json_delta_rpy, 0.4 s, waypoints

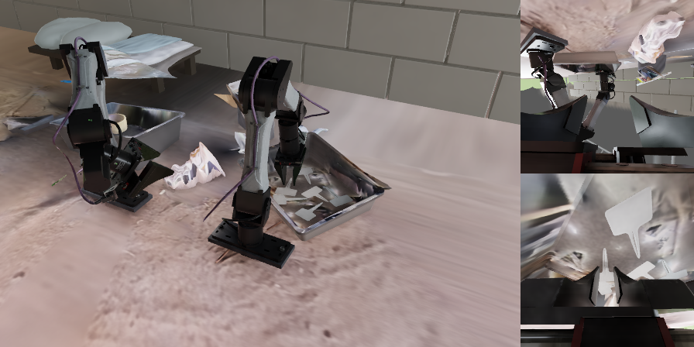R 300 -199 40, 14 -4 -99, 20 -98 7, 28. L 2 35 197, 65 -34 -68, 51 86 6, 87. Camera -699 -635 790, 73 39 -56, 47 -88 -1

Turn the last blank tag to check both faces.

{"right": {"position": {"x": -1.4, "y": 2.7, "z": -12.7}, "rotation": {"roll": 0.0, "pitch": 0.1, "yaw": 0.2}, "grip": 0.29}}
